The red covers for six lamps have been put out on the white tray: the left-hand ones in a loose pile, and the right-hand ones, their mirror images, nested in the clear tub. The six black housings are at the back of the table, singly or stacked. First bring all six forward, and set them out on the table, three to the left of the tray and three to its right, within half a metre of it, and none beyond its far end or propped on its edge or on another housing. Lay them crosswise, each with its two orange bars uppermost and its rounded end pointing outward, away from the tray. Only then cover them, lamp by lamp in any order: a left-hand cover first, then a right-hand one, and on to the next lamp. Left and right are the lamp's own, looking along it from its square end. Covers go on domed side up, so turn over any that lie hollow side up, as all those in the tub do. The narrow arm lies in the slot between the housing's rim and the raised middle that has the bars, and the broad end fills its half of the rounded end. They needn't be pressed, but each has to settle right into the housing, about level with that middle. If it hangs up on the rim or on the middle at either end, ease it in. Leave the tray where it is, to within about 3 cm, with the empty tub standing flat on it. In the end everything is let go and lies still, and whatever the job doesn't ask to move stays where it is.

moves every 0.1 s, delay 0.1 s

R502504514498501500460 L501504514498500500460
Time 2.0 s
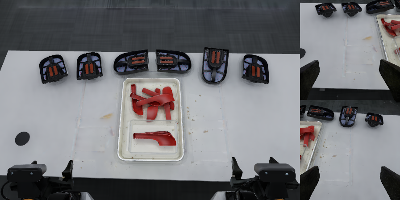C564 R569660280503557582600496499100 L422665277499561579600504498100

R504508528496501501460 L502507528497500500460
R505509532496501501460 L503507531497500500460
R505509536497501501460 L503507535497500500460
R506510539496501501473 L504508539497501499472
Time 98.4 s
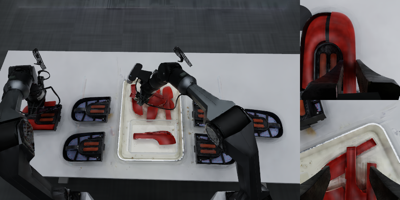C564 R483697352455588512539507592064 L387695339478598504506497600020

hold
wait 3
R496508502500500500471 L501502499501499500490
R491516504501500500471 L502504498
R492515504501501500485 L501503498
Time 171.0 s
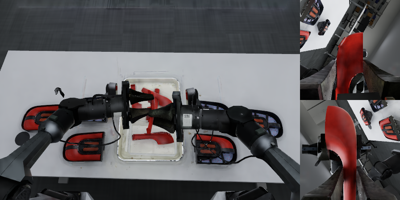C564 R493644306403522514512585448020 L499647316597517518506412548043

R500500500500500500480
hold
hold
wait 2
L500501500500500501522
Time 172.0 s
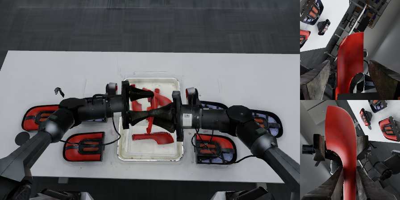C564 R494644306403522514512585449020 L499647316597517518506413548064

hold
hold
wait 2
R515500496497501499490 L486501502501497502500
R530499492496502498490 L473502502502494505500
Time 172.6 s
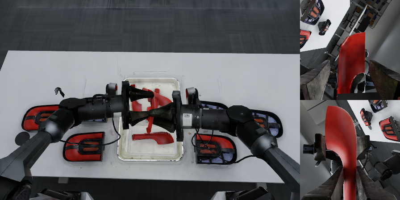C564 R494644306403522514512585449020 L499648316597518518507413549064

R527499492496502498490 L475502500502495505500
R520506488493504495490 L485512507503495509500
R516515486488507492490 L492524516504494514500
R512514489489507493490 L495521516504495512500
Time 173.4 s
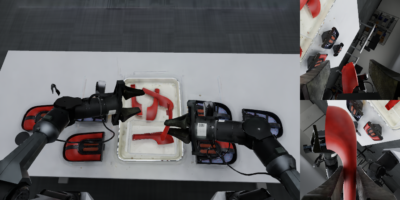C564 R506651300409537521513571431020 L490659324586540531523414545064

R518521491488511488490 L495526522503499518500
R523526490485513486490 L494530527504501522500
R525528489485513485490 L492532528504502524500
R527529490485513484490 L492532528503503524500
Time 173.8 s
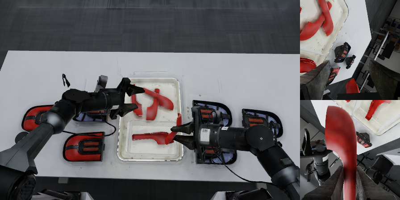C564 R512658297417551524513559420020 L487668332576556533541419542064

R528528491485513484490 L492531528503504524500
R530528492486513483490 L492530527503505523500
R531528492487513483490 L491529528503506523500
R532528491487512482490 L491527527502507523500
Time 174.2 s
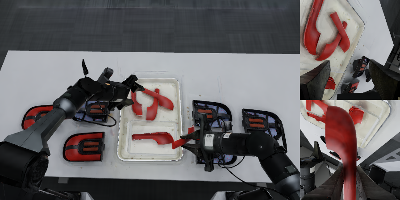C564 R521667293431569523512542410020 L484679340561573530563432538064

R532528490486511481490 L492526527501508523500
R534528490487510481490 L492526525500509523500
R535528491487510480490 L493526523499511522500
R536528493488509480490 L493526522498512522500
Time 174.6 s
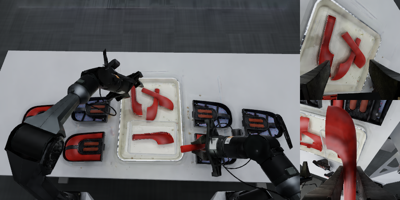C564 R531676290449584519508527404020 L481688350543586526582451530064

R537528493488509479490 L493525522498512521500
R537528493488508479490 L494523521498512520500
R534526493489507481490 L495520518498511518500
R528521494491505484490 L496516513498509515500
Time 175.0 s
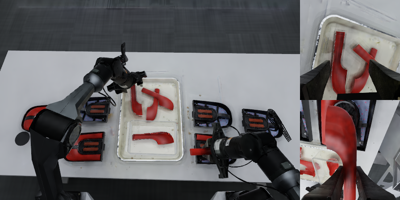C564 R542684288470594512504514401020 L478697358525595519594471519064

R522519495493504488490 L497512510498507512500
R517518496495503490490 L498509508498505509500
R514517497496503492490 L499506506498505507500
R512514499498502494490 L499505504499504506500
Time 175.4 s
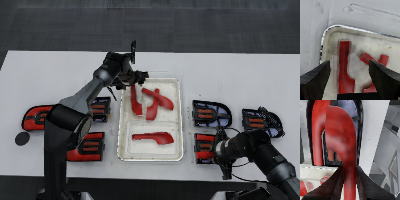C564 R549690286482598505502506400020 L477701362514598516598484512064

R510512501499502495490 L500504503499504505500
R509510501500502495490 L500504503499504504500
R509510501500502495490 L500503503499504504500
R509510501499502496490 L500503503499504504500
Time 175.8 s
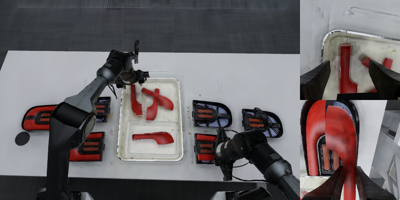C564 R551694285486599503501503400020 L476703364511598515599488509064

R508509501499501496490 L500503502499504504500
R506507501500501497490 L501502501500503503500
R505504502501501497490 L501501500500502502500
R504503502
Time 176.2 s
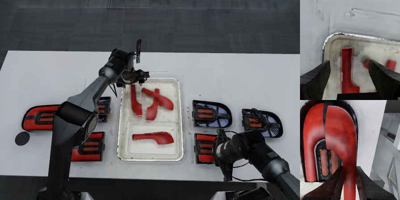C564 R552696285488599502501502400020 L476704365508599514599491507064

R504502502
R504502502 L501499499
R504502501 L501499499
R503502501
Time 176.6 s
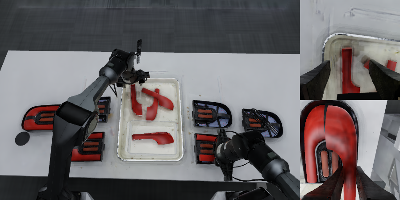C564 R553696285489599503500503400020 L476704365507599514599491507064

R502501501
hold
hold
hold
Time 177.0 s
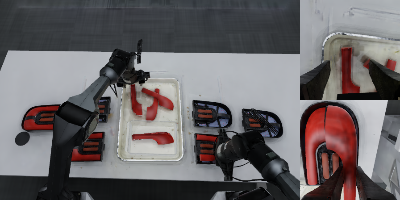C564 R554696285490599503500503400020 L476704364507599514599492506064

R500502500499500500490 L499510500500501501472
R500503500497500499490 L498521500499501502472
R500502500 L498520500499501502485
R499502500 L499522501
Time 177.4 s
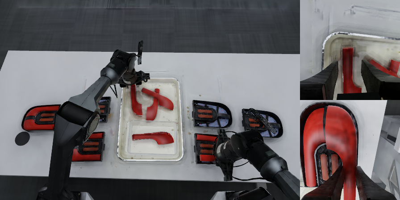C564 R554697285491600501500501400020 L475706364506599512600494506037

R499501501499499499490 L500520502
R499501502 L501520503
L501515503
R499503502 L501509502
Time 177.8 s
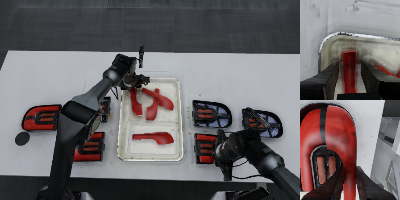C564 R554698284493600498500498400020 L475713364505599512600495505037

R499506502 L500504501
R499508501 L500502501
R499509500 L500502501
R499509500
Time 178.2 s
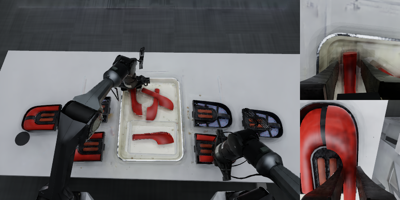C564 R554700285493600499500499400020 L475714364505599512600495505037

R499509500
R499507500
R499504500
hold
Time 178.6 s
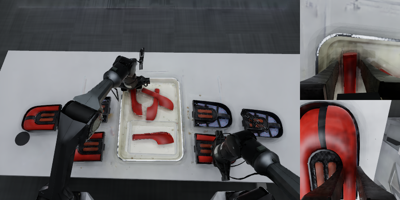C564 R554703285493600499500499400020 L475715364505599512600494505037

hold
hold
hold
hold
R500500499499500500514 L500499500500500500463
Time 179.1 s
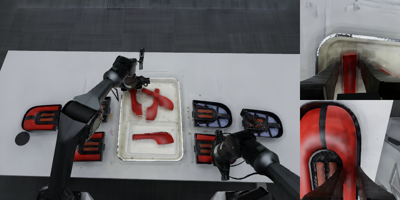C564 R554703285493600500500500400020 L475715364505599512600494505037

R500500499499500500512 L500499500500500500463
R500500499499500500509 L500499500500500500479
L500499500500500500480
L500499500500500500480
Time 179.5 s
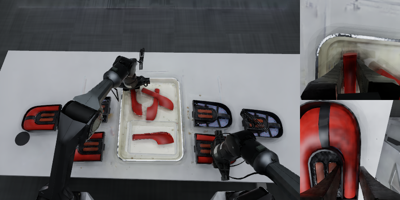C564 R554703285493600499500499400031 L475715364505599512600494505020

L500499500500500500480
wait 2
R500493500 L500492500
R501488501 L500484500
R501482503 L499473500501499499490
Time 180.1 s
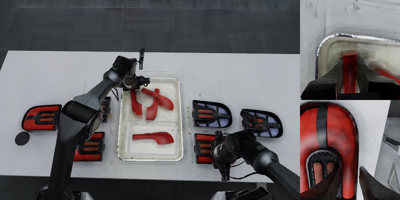C564 R554703284493600497500497400031 L475714365505599513600494505020

R502477505503500500500 L499463500
R502482505503501500500 L499471500
R502489504 L499483500
R502494504 L499493499
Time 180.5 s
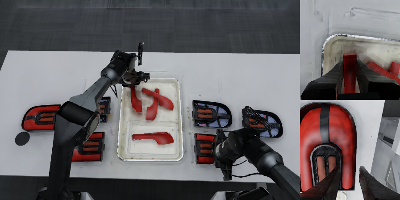C564 R554698284493600496501497400031 L476706365506599514600493505020

R502496505503501500500 L499497499
R501496506503501500500 L500497500
R501496506503501500500 L500497500
R501496505
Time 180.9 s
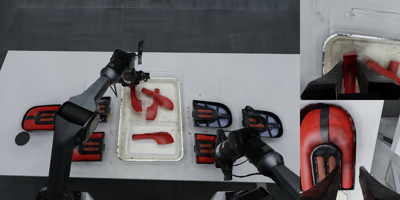C564 R554698284493600497501497400031 L476705365506599514600493505020

R501497503
hold
hold
hold
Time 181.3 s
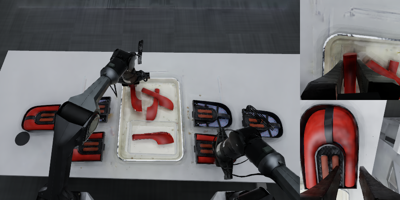C564 R554697285493600499500499400031 L475704365506599514600493505020

hold
R500500500500500500505 L504493493502506497490
R500500500500500500505 L508486486503512494490
L513479479505517491490
L517475477507520489490
L518474476508522489490
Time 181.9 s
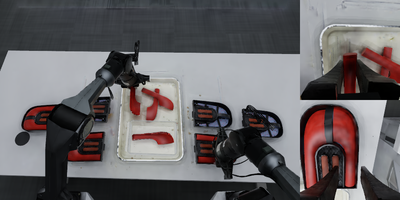C564 R554697285493600499500499400035 L477699359513598514599488493020

L518474476508522489490
L518474476509522489490
L518474475510522489490
L518474475511522489490
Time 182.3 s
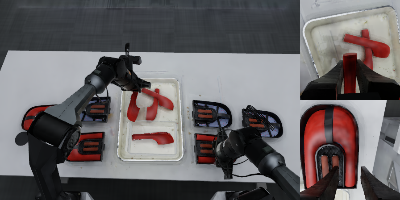C564 R554697285493600499500499400035 L482690351529594517592478468020

L518474476511522490490
R493492500502501505500 L518475476512521490490
R485484500505503510500 L517475476512521490490
R477476501507504516500 L517475475513521490490
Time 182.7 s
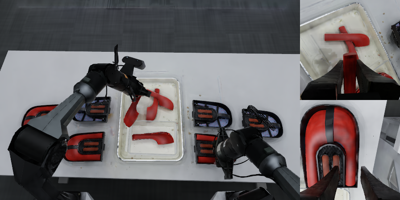C564 R554696286491600501499501400035 L487681343544588519578473444020

R471472501508504520500 L516475476513520491490
R469470502509503521500 L516475476514520491490
R468468503509502521500 L515476476514520491490
R469467505510502522500 L514476476515519491490
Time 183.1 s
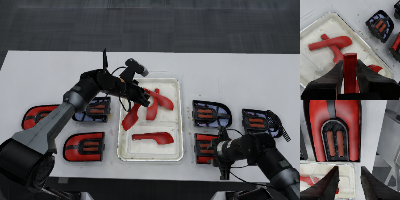C564 R545687286471595511492509401035 L492672335557580519560476423020

R469466506510501522500 L514476476515519491490
R469465508511500522500 L513476476516518491490
R469464509511499521500 L513476476516518491490
R471463510512499521500 L512476476516518491490
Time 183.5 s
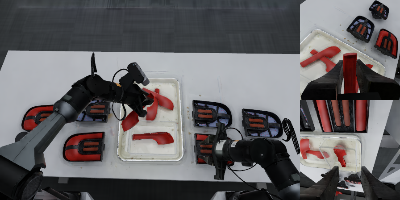C564 R535676288451584522487517402035 L496663328568571518539485409020

R472462511513498521500 L511477476516518492490
R473462513514497521500 L511477475515518492490
R474461515514496521500 L510478474515518492490
R476459517515496520500 L510478473515518492490
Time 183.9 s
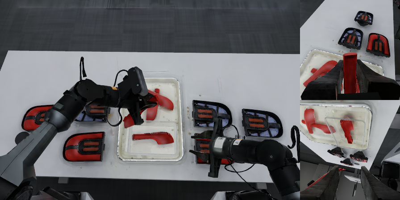C564 R526665291432568529484526405035 L499654322577561517520502402020

R477458518516495519500 L509478473516517492490
R479458518516494519500 L509478473516517492490
R481458519516493518500 L509478473516517492490
R484459521515492517500 L508478473517517492490
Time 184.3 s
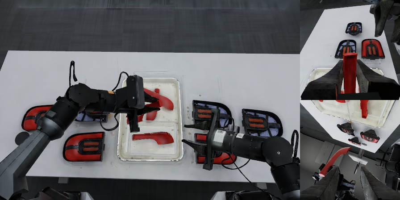C564 R519651297419546535483539410035 L502645315585551513502521402020

R486459521515491516500 L507479474517516491490
R485471517511491513500 L506484478513513493490
R484484512507492509500 L505489484509510495490
R485493508503493506500 L504493488505507496490
